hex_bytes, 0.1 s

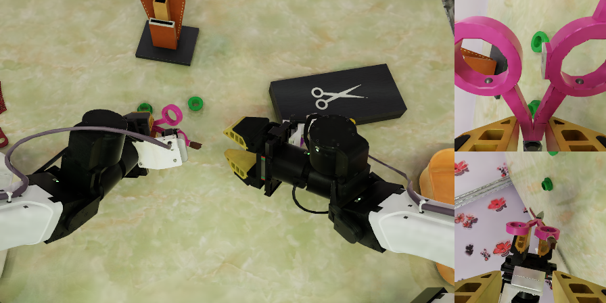R 28 573 282, -82 32 48, 8 88 -46, 38. L -115 627 337, 32 54 78, 17 78 -61, 19. Camera 707, 3 91 42, 100 -4 0

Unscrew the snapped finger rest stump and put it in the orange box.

8008008008008008009558038067FF800800800FFF
